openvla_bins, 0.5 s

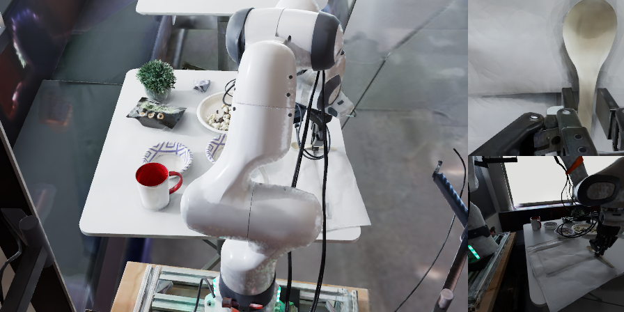R 252 -36 1529, -1 71 70, 1 -70 71, 22. Camera 1063, 1 -71 -70

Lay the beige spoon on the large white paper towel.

128 128 128 128 128 128 66
